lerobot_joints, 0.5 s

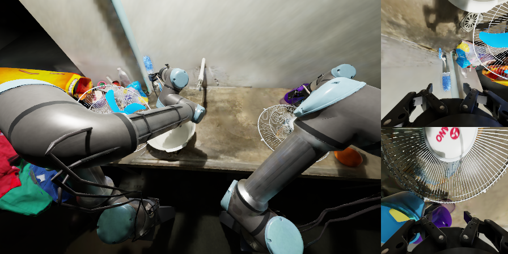R joints 51 -53 85 -141 -79 -31, 712 -617 97, 37 -5 -93, 12 99 -1, 88. L joints 60 -68 105 -163 -34 -44, 731 258 274, 70 55 -45, -59 81 7, 87. Camera 71 -1 772, 51 8 -86, 7 -100 -5
{"right_j1.pos": 50.6, "right_j2.pos": -53.2, "right_j3.pos": 84.6, "right_j4.pos": -140.5, "right_j5.pos": -78.5, "right_j6.pos": -30.5, "right_grip.pos": 100, "left_j1.pos": 59.6, "left_j2.pos": -68.3, "left_j3.pos": 105.3, "left_j4.pos": -163.5, "left_j5.pos": -34.0, "left_j6.pos": -43.8, "left_grip.pos": 99}

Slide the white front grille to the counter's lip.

{"right_j1.pos": 50.7, "right_j2.pos": -50.7, "right_j3.pos": 85.5, "right_j4.pos": -143.7, "right_j5.pos": -78.5, "right_j6.pos": -30.4, "right_grip.pos": 100, "left_j1.pos": 59.6, "left_j2.pos": -68.3, "left_j3.pos": 105.3, "left_j4.pos": -163.5, "left_j5.pos": -34.0, "left_j6.pos": -43.8, "left_grip.pos": 100}
